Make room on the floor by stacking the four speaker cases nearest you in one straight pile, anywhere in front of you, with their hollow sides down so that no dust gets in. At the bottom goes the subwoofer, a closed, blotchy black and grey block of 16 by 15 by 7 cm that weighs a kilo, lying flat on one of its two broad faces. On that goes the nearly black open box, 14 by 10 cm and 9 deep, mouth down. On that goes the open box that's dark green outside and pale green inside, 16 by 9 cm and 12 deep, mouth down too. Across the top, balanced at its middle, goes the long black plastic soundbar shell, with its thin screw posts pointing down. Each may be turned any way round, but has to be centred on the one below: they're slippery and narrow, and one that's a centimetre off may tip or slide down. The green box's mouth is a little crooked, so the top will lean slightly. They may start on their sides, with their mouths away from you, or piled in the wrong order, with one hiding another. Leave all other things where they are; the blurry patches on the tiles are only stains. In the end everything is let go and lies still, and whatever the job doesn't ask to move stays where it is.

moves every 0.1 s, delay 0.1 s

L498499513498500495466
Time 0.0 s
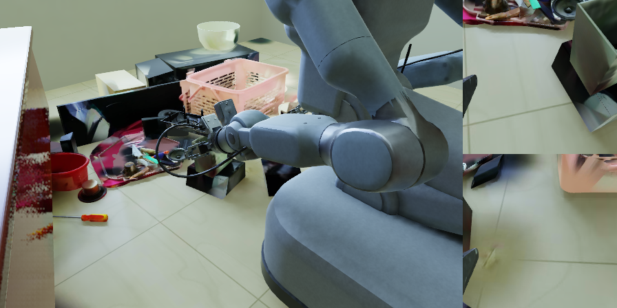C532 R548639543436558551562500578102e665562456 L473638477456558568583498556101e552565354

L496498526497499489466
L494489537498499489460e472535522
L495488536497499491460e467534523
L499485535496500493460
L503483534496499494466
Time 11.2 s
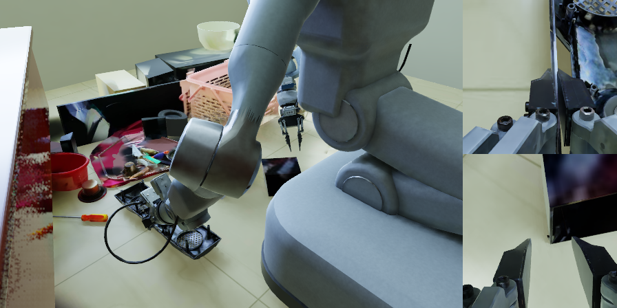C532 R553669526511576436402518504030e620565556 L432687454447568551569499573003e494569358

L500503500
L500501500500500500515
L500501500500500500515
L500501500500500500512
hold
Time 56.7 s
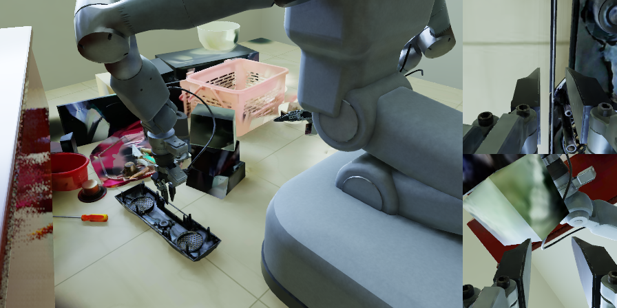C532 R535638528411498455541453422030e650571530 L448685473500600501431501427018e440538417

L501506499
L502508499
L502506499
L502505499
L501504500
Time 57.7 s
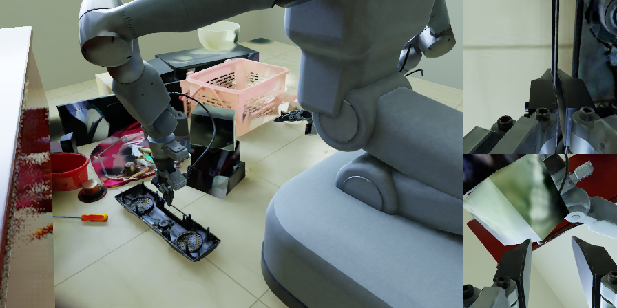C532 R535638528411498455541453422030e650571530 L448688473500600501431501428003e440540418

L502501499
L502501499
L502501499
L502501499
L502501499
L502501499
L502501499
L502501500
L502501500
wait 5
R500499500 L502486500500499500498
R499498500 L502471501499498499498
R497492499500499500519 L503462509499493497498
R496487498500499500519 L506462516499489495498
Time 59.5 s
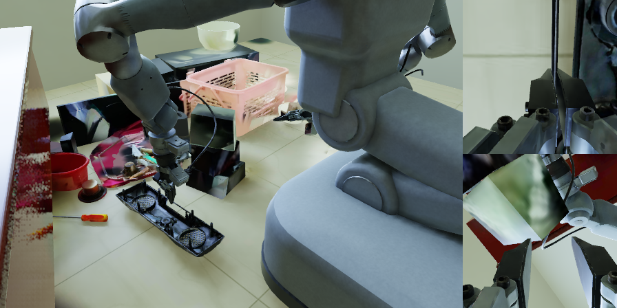C532 R534637528411498455541453422036e651570530 L451680472504600498434501424003e439537416

R497490499501499501513 L504475514500493496498
R496489498501499501520 L502476513500492496498
R495486498500499500518 L507470511498487494498
R496488498500499500512 L502475513499491497498
R496488498500499501520 L503475515499491496498
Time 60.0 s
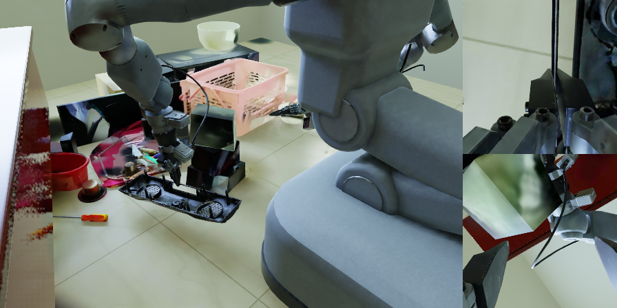C532 R532631527412498453543454422065e653568532 L456668478514599497448504414003e438532414

R494485498500499500517e505496499 L508471513498487494498e499496493
R495488499501499500512 L502476514500491497498e500498493
R496487498501499501507 L503476513499491496497
R495486498 L509470511497487493498
R496488499 L501476513500491496498
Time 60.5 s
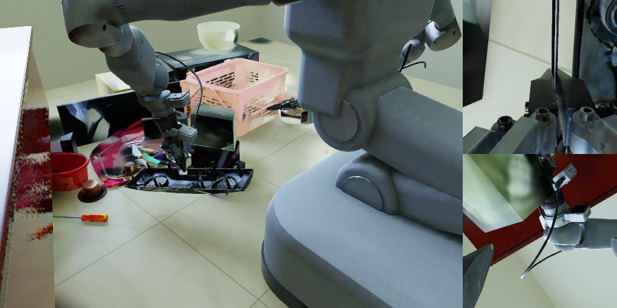C532 R529625526412498452544454422085e655566532 L463656482527596495468504405003e438530413

R496487498 L502476513500491497498
R495486497500499500500 L509471511497487494498
R496488498 L503475513499491496498
R495487499 L502476513499491496498
R494484499 L508471513496487494498
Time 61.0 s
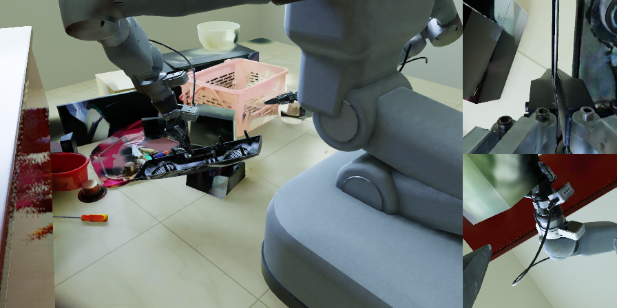C532 R527620525413498451545455423086e656563534 L468645486537593497485502401003e437528412

R495487499500499501500 L503477513498491497497
R496487497 L503477514499492496498e500500498
R494484498501499500500 L510472514497488493498e500501499
R495486498 L504478514498491496498
R495486498 L504478513497492496498
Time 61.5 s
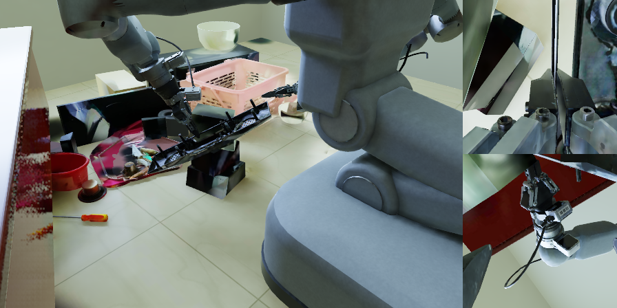C532 R525613524413498450546455423086e657560535 L473635491546589499502497400003e437527412

R494484497500499500500 L509472516496488493497
R496487498 L504477515498492496498
R495485498 L504477515497491495498
R494483498500499500500 L512471518495487492498
R493478497 L512467523495487492498
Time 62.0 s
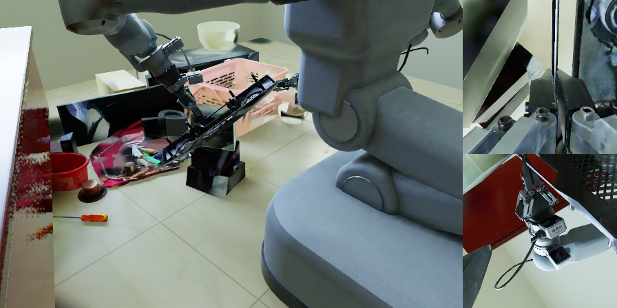C532 R523607523414498449546455424086e658557537 L479624497557582501519488403003e437526414

R492477497501499501500 L512466523494487492498
R492477496 L512467524494487491498e499491510
R492477496 L512467523494487491498e499491509
R493477496500498501500 L512469522493487492498
R493477496 L513469522494487491498
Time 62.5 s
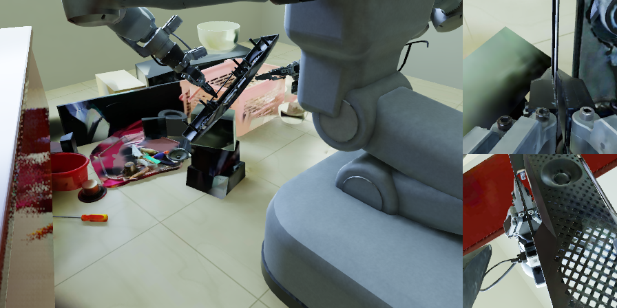C532 R519596521415498448548456424086e659554539 L488608508569572506539470413003e437524418

R492477497 L514467524494487491498
R492477496501499500500 L513468523494487491498
R496485497 L507480515497493495498
R499493499 L500492505
L498497501
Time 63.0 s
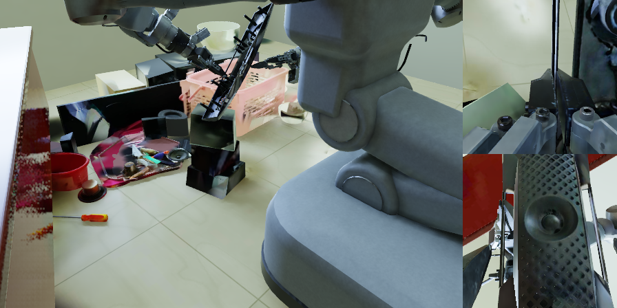C532 R516587520416498446549457425086e659551540 L494596517577563513549456424003e437524420

L498497501
L498496501
L498496501
L498497501
L498497501
L498497501
L498497501
L498497501
L498497501
L499498501
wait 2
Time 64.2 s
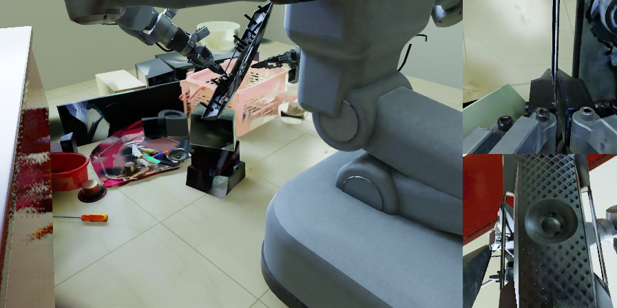C532 R516587520416498446549457425086e659551541 L494595517577563513549457424003e437524420

hold
R489497495
R479493490500501499500
R477490486
R481493486
R487496490
R490498492
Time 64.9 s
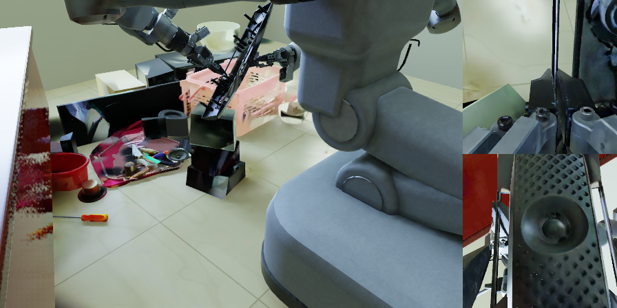C532 R507585515415499447548456424086e656556540 L494595517577563513549457424003e437524420

R490499493
R491499493
R493500495501500500500
R495500496
R495499496
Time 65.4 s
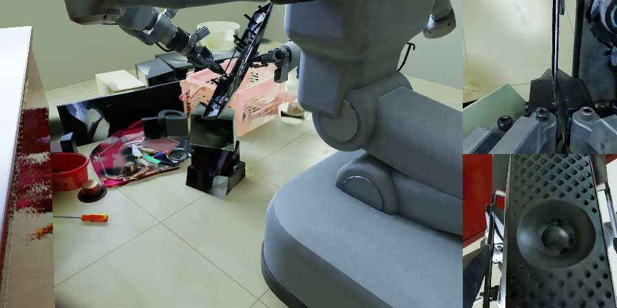C532 R503584513415500447548457424086e653560540 L494595517577563513549457424003e437524420

R494500495
R495500496
R496500496
R496500497
R498500497500500500460
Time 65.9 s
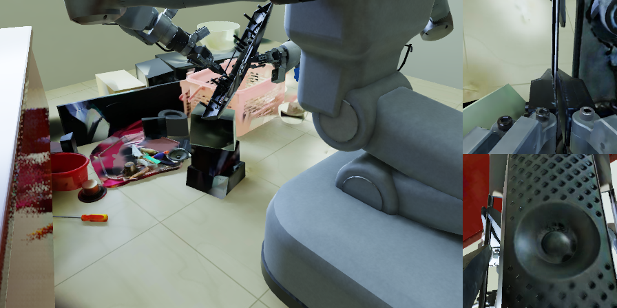C532 R501584511415500447548457424086e652561540 L494595517577563513549457424003e437524420

R499500499500500500460
R500500499500500500460
R500501499500500500460
R500501499500500500460
R500501499500500500460
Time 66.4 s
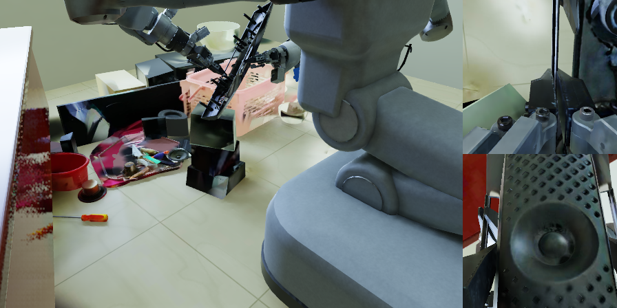C532 R501584511415500447548457424074e652561540 L494596517576563514549457424003e437524420

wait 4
L500500500500500500517
L500500500500500500517
L500501500500500500514
R500498501 L500501500500500500505
hold
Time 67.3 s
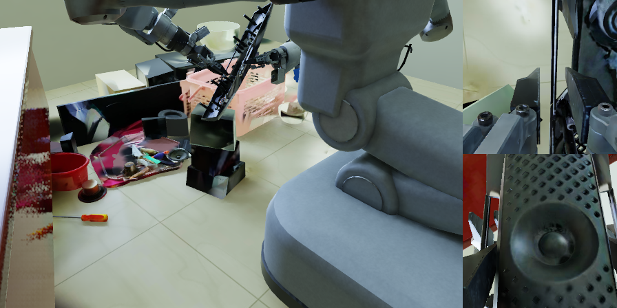C532 R501585511415500447548457423074e652561540 L494595517577563514549457424018e437523420

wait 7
R504503501 L492495498
R507506501 L485489497
R508509503498501497490 L480486498
R508509503496501494490 L481486498
R505506502493502490490 L487490498e499484497
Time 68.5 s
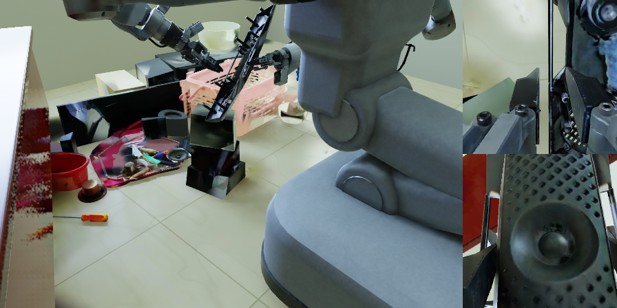C532 R504587512415502448545452425074e654559540 L488590516577562513548456424019e436521419

R501502501491502487490 L492494499501499501500e499484497
R500500499491502486490 L494498497
R499499500491503485490 L496498496
R499499499490502485490 L498497497500499501500
R498498499491502486490 L498497497
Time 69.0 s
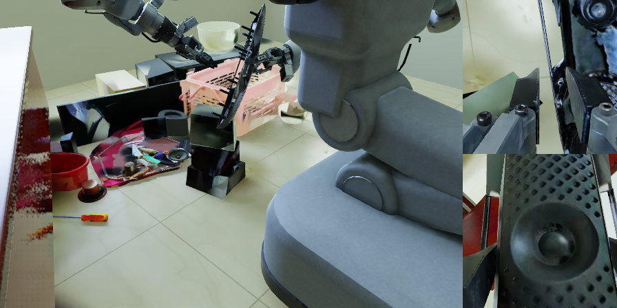C532 R504589512414514450527431433074e656555541 L485588515576563515550458424019e436517418

R498499501491503485490 L498497497e500488498
R499498500491502485490 L497497498e500486499
R499499500491502486490 L496498497500499501500
R498499501491503486490 L498498498
R498499501490503485490e492491513 L498498497
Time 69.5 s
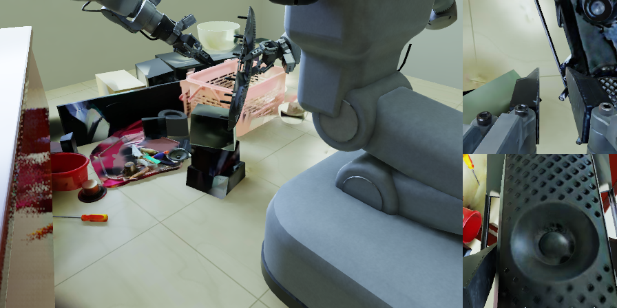C532 R503589513418529451502415447074e654553544 L484587515576564516551458425019e436513417

R498498500490502486490e490489517 L497497498500499501500
R500502500491501485490 L497497497e500489497
R500502500491502485490 L497497497e500488498
R498501501491503485490 L497498497499499501500
R497502501491503485490e485492516 L498497498
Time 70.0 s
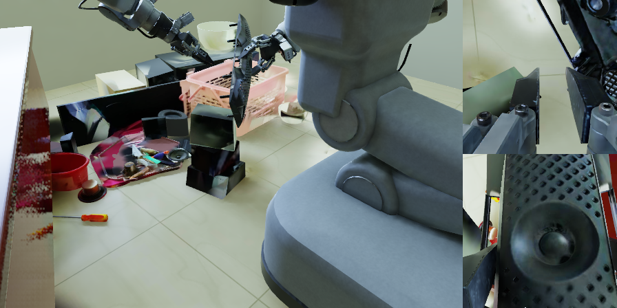C532 R503589513425541448475410465074e649551550 L483585514575564517552459425019e436510415

R496503501492503485490e483492517 L498497497
R496506503492504485490 L498498497500499501500
R494506503492504485490 L498498497
R494508503492504484490 L498498497e501491498
R492508503493505484490 L497498497e501490499
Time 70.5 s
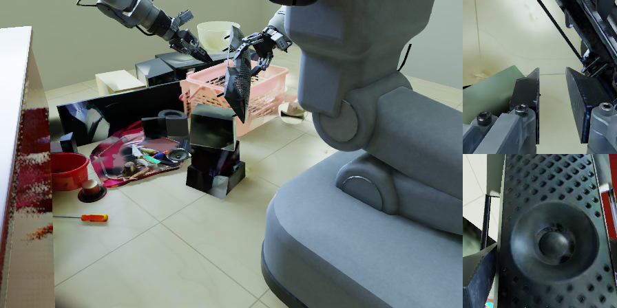C532 R501591513435552444448416483074e641550557 L482584513574565518554460426019e436509414

R491509503494506484490 L497499498
R490510502494506484490 L499499498
R489511502494506484490 L499499498500499500500
R487513502494506484490 L498498498
R487513503495506484490 L498498498
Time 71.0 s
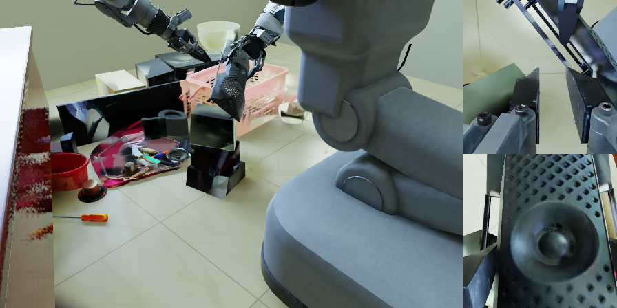C532 R497595513446563443424435499074e627553561 L481583512574565519554460426019e436507413

R486515503496507483490 L498499498e501492500
R486515503496507483490 L498499498e501491500
R486515502495507483490 L498500498
R485515503495508483490 L498499499500500501500
R485516503496508483490 L498499498
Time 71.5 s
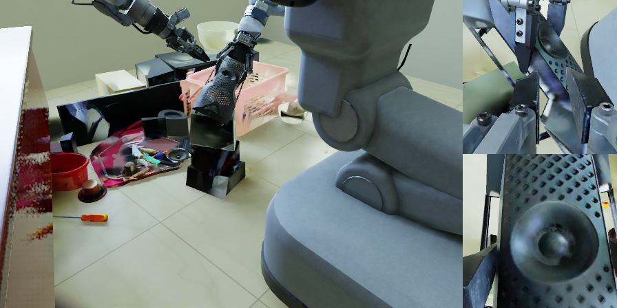C532 R491602513460572443409461515074e610556563 L480582512573565519555460426019e436505413

R486516503496507483490 L498499498
R487515503496507484490e466490505 L498499498
R488513503496506486490e470486506 L498499498
R491512504498504489490 L498500498
R495511504499503493490 L498500498e501492499
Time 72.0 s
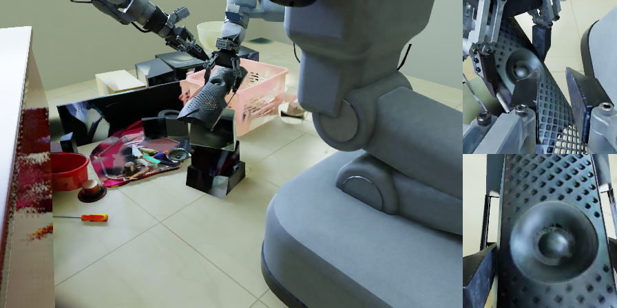C532 R484609514474577441405488527074e595554565 L480581511573565519554460426019e437504412

R498510503499502496490 Le501491500
R499509502e495490505
R499509500500501497490e494488506
R500510503501501497490
R499509502
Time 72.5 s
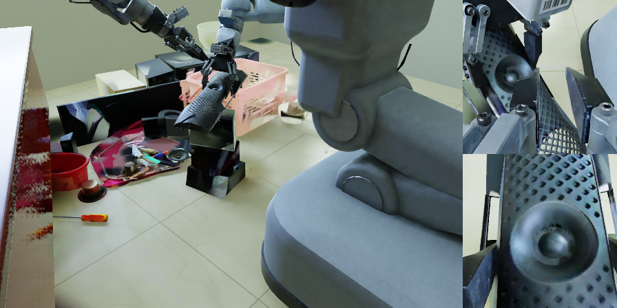C532 R483613514477577441405495530074e590551566 L479581511573565519555460426019e437502412

R499506500
R500504500e496493503
R500503500e496493503
R501502503
R500502503
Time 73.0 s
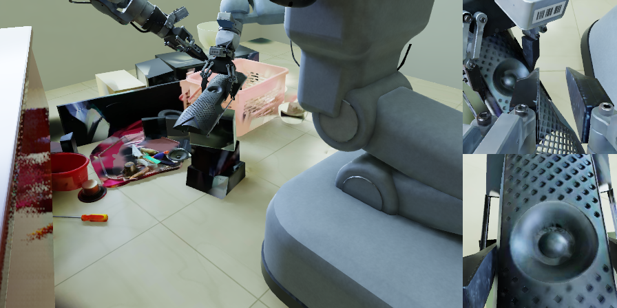C532 R482614514477577441405495530074e589550566 L479581511573566519555460426019e437502412

R500502502
R501502501
R501501501
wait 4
R499508502500499498490
R498515503
R498517503
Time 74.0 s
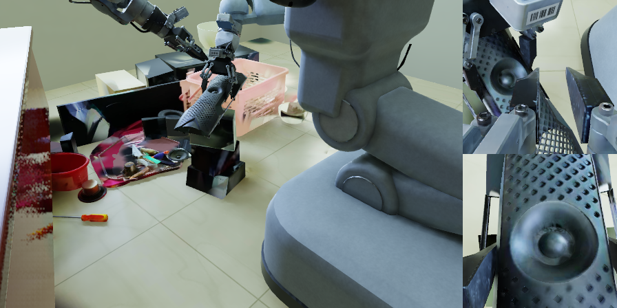C532 R482616515478578441405496530074e589550566 L479581511573566519555460426019e437502412

R500515502
R500510500e497495502
R499508499e497494502
R500508502
R499508502
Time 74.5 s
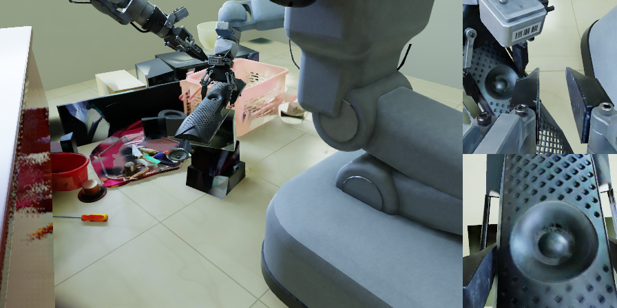C532 R482622515479578441405497530074e587549566 L479581511573566519555460426019e437502412

R499507500
R500507499
R500507500
R499506500e497496501
R500505500e497495502
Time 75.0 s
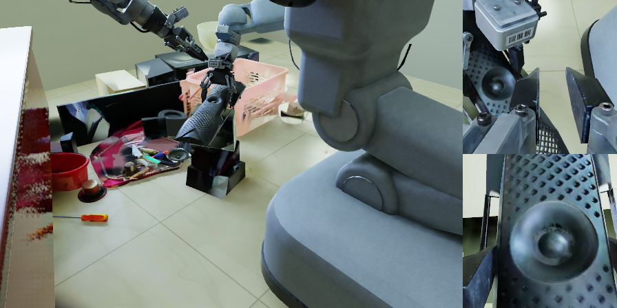C532 R482624516478577441405496530074e587550566 L479581511573566519555460426019e437502412

R502505501501500499514
R502505501501500499513
R502504501501500499511
R500502500
hold
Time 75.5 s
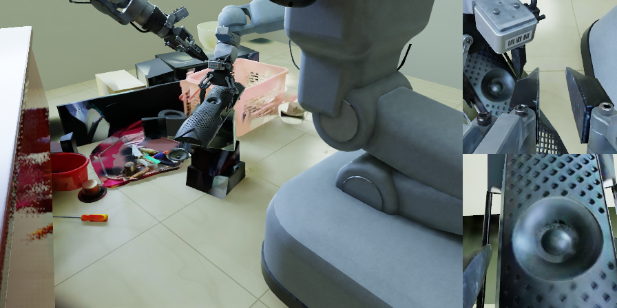C532 R482625516479578441405496530085e586548566 L479581511573566519555460426019e437502412

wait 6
R502493506 L495496499
R504485512 L491491498
R505480515 L486489497
R504479514 L485489497
R505476514 L484490497500499501522
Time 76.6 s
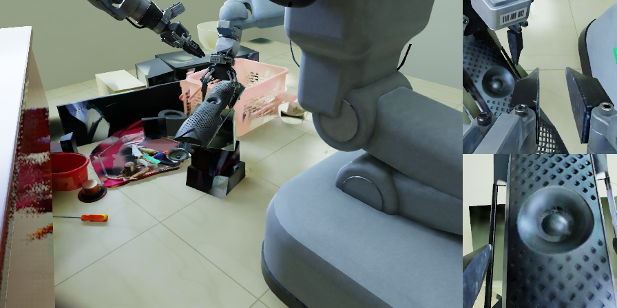C532 R484621520479578441405497530085e588545568 L476578510573565518554460426019e437501412

R505472516 L485489497500499501522
R504471517500500501510e507478509 L486489497500499500540
R504474515500500501510e506478508 L487491497500499500535
R505479513500499500507 L489494497500499500524e502490499
R504488506 L492496498500499500509e502489500
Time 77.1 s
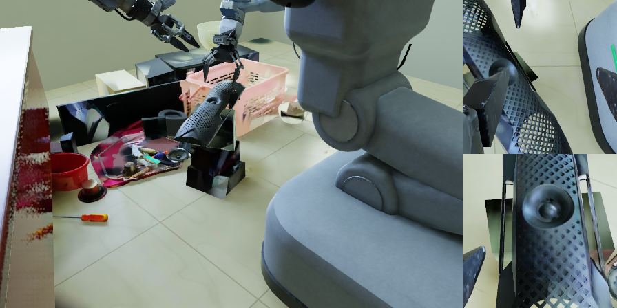C532 R486608528479578441405497530094e591538571 L471573509573566519555460426065e437499411

R501490505500500501506 L494497498500500501533
R502489506500500501506e504486504 L495496499500500501531
R502487506500500500505e503483505 L495496499500500500522
R502491506 L495498499500499500507
R503493504 L495498499
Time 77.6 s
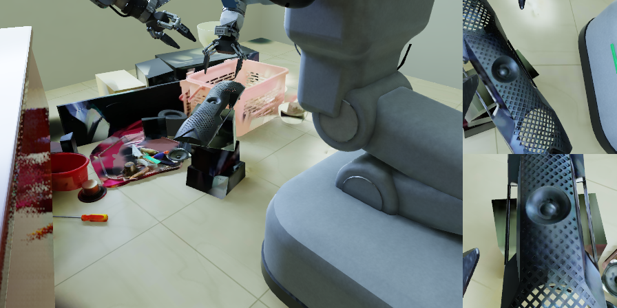C532 R487603530479578441404497529101e592532573 L468571508573566519555461426100e438496411

R503493504 L495498498e502490503
R502493504e503487503 L495498498e502489504
R502492504e502485503 L495499499
R502495504 L497498500
R501498502 L498499499
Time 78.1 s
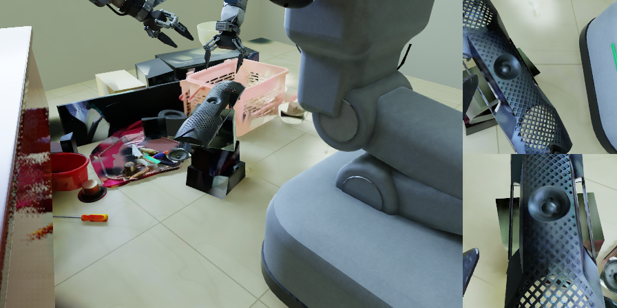C532 R488600533479578441405497530101e592528574 L467570507572566520556461427101e438493411

hold
hold
hold
hold
hold
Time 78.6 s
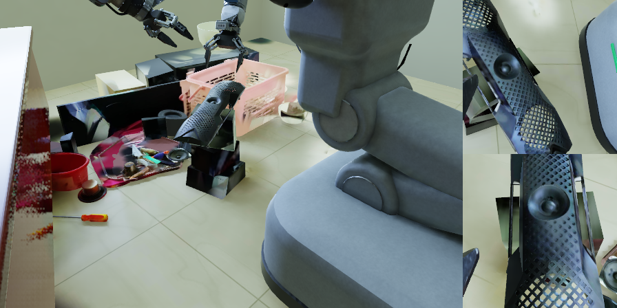C532 R488600532479578441404497529101e593528574 L467570507573566520556461427101e438493411

hold
hold
hold
hold
hold
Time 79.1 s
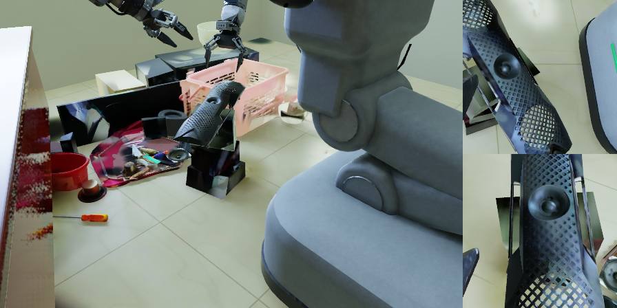C532 R488599532479578441404497529101e593528574 L466570507573566520556461427101e438493411

hold
hold
hold
hold
hold
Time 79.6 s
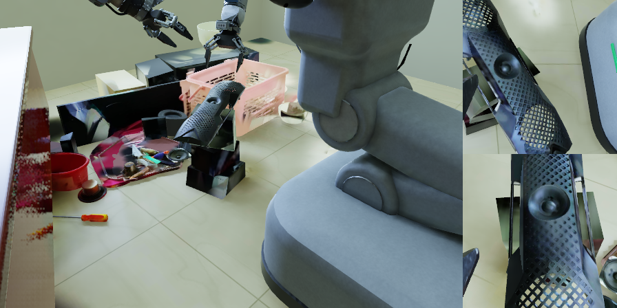C532 R488599532479578441404497529101e593528574 L466570507573566520556461427101e438493411

done
